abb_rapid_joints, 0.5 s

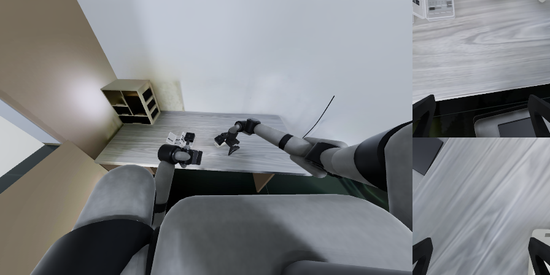R joints -33 26 -43 -80 -29 -4 -79, 517 -57 69, -17 28 -94, 85 53 0, 89. L joints 22 21 -5 -149 28 86 18, 426 142 123, 55 -13 -82, -22 -97 0, 89. Torso joints 600. Base. Camera 65 58 637, 70 0 -72, -1 -100 -1
T_ROB_R: MoveAbsJ [-33.3,25.6,-43.0,-79.9,-28.7,-3.7,-79.4], vmax, fine, tool0;
T_ROB_R: g_MoveTo 89.4;
T_ROB_L: MoveAbsJ [22.1,20.5,-5.4,-149.5,28.3,85.7,18.0], vmax, fine, tool0;
T_ROB_L: g_MoveTo 89.2;
Set_torso [600.0];
Set_base [0.0,0.0,0.0];

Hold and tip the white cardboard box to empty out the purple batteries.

T_ROB_R: g_MoveTo 89.1;
T_ROB_L: g_MoveTo 89.9;
Set_base [22.8,-10.3,0.0];
